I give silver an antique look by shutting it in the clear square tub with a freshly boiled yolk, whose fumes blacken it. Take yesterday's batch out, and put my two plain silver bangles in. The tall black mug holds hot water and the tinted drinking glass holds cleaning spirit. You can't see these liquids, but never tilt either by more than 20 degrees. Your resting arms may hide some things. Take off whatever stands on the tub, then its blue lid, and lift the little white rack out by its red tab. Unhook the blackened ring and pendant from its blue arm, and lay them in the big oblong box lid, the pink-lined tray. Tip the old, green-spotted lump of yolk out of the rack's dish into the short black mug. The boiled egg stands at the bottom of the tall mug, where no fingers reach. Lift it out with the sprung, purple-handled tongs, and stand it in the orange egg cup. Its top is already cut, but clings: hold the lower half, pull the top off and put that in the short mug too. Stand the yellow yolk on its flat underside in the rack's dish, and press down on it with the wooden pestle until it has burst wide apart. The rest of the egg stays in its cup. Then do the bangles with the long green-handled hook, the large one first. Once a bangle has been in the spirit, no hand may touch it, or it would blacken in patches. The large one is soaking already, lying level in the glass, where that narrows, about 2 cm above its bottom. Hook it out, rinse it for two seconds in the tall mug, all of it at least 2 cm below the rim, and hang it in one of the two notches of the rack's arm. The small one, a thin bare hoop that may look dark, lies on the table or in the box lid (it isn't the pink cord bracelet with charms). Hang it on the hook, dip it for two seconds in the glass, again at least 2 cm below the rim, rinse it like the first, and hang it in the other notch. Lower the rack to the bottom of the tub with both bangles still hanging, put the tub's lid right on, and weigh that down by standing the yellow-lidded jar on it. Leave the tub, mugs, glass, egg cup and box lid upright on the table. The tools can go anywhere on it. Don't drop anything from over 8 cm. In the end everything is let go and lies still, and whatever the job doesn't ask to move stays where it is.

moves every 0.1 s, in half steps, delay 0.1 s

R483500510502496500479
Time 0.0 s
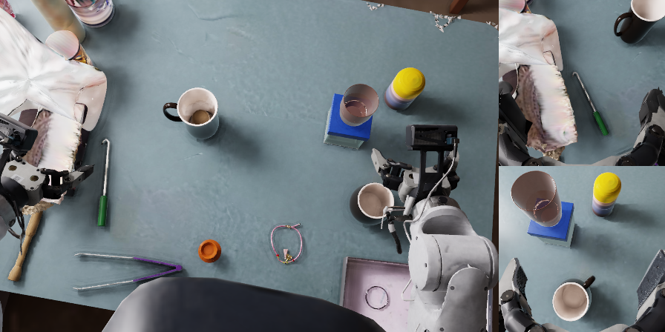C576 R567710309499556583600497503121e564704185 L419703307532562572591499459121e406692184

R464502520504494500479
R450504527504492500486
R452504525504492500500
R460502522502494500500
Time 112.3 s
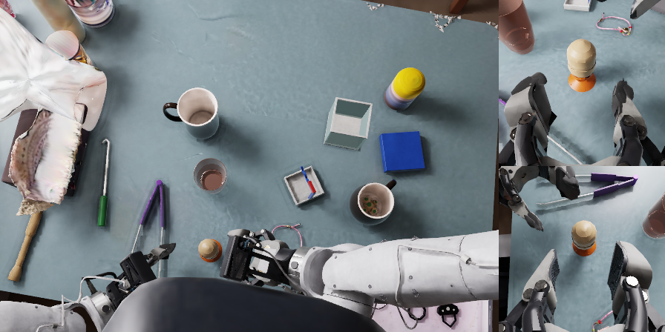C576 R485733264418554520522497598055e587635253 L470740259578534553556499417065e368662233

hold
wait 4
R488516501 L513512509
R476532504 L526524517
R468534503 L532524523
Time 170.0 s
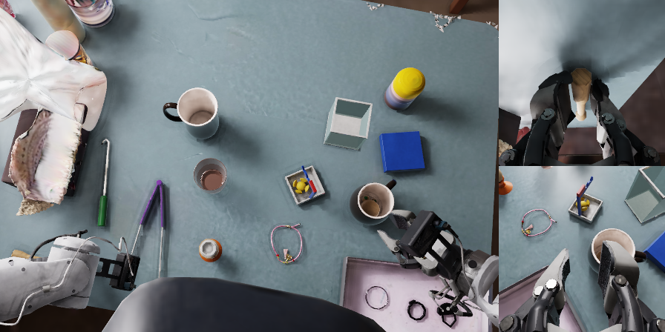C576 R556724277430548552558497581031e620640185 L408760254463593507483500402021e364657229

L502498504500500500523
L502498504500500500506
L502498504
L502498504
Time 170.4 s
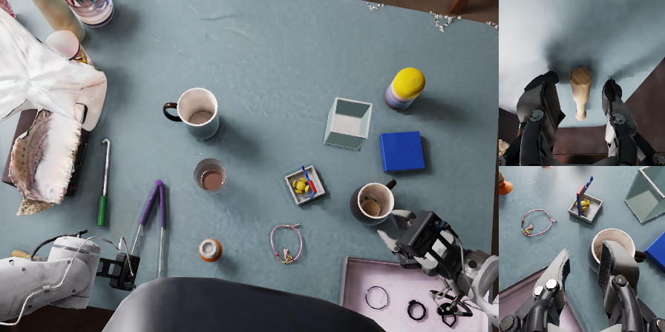C576 R556724277430548552558497581031e620640185 L408760254463593507483500402044e364657229

L502498504
L502498504
L502498504
L502498504
L502498504
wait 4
L502476500500500500495
L502450502500502498495
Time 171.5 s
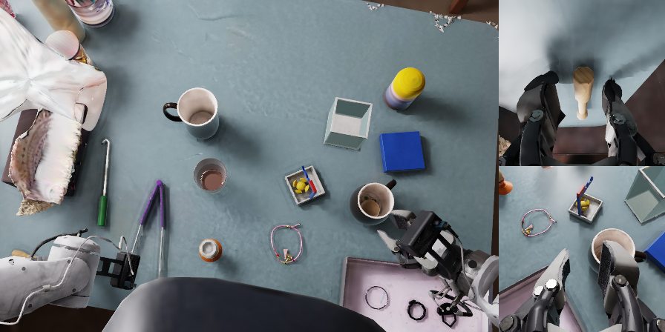C576 R556724277430548552558497581031e620640185 L408759254463593506483500401043e364656229

L506454516498518498500
L509470527498532498500
L513482531496538498500
L513488529496538498500
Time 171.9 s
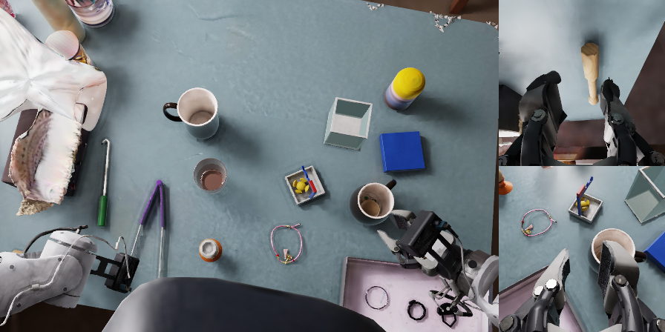C576 R556724277430548552558497581031e620640185 L410751258466593511464498407040e363652230

L515490529496536498500
L513490527496536498500
L513490529496538498500
L513490527494538501500
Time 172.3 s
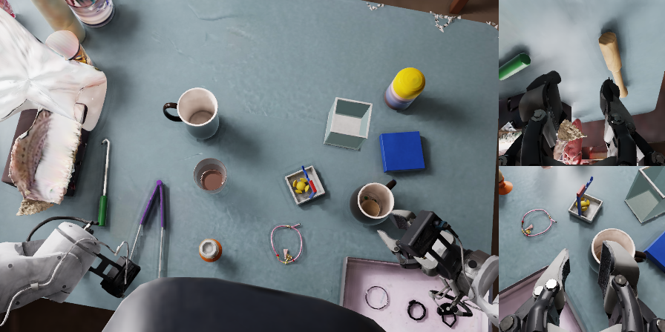C576 R556724277430548552558497581031e620640185 L412749263471594517440496420039e363650232

L513490527494536501500
L513492529496536498500e505450554
L508490535498538500500
L508486539498540500500
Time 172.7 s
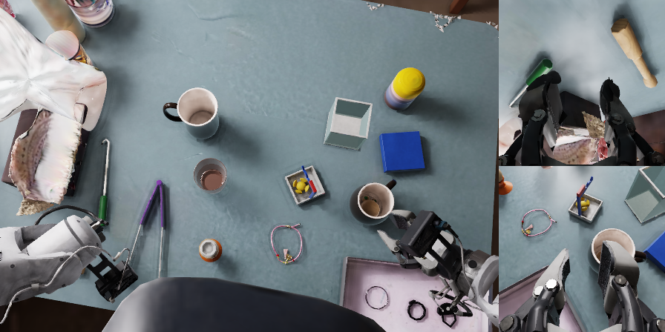C576 R556724277430548552558497581031e620640185 L415748266477595519424494436040e364645238

L508486539496540500500
L508486539496542500500
L506484540496540500500
L507486533496536500500
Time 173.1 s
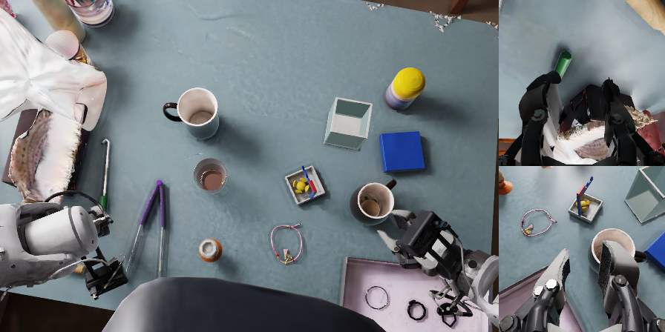C576 R556724277430548552558497581031e620640185 L417745273485597521407494464039e367634248

L500492522498520502500
L502496516498518500500e517470524
L506496516498524500500e521462530
L502492522498524502500
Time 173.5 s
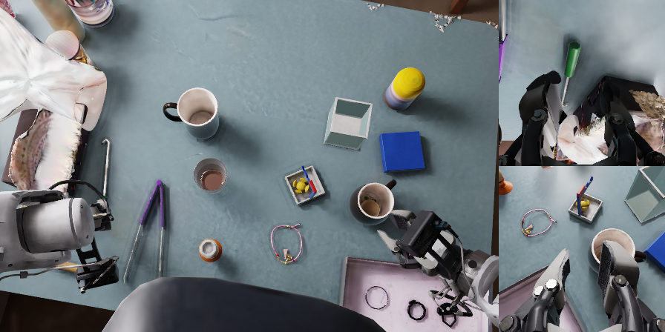C576 R556724277430548552558497581031e620640185 L418744277489597522402493480040e369628252

L499496514498512500500
L499498512500510500500
L501498510498512500500e520472522
L503498512498514500500e527466527
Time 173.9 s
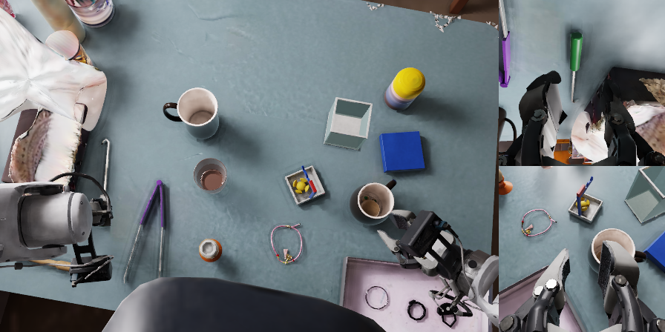C576 R556724277430548552558497581031e620640185 L418743279491597522401494489040e372624255

L499496514498514502500
L499496512498514502500
L501498510500510500500
L498500504
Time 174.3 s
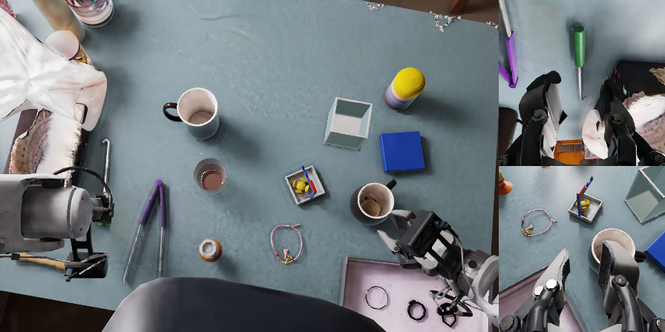C576 R556724277430548552558497581031e620640185 L419742282493597522400494499039e376619259

Le511488509
Le511490509
L496500502
hold
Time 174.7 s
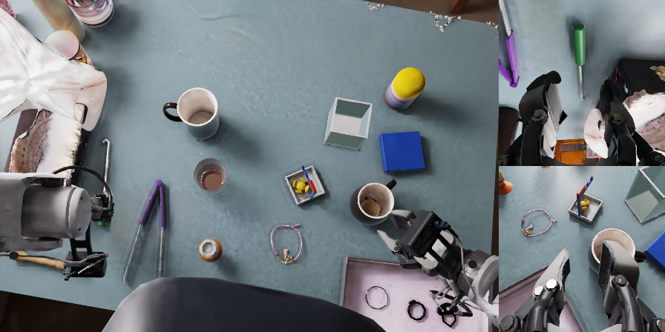C576 R556724277430548552558497581031e620640185 L419742282494597522400494499039e377618260

hold
L496520504508500501500
L497540508518502500500
L496554500518502500500
L498550496512502501500
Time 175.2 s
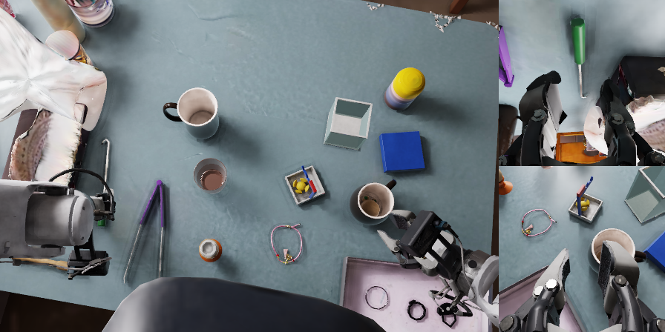C576 R556724277430548552558497581031e620640185 L419748285494594533400494500039e378622262

L498542498508500501500e520528522
L498534500508500499500e522520522
L496522498
L493520495
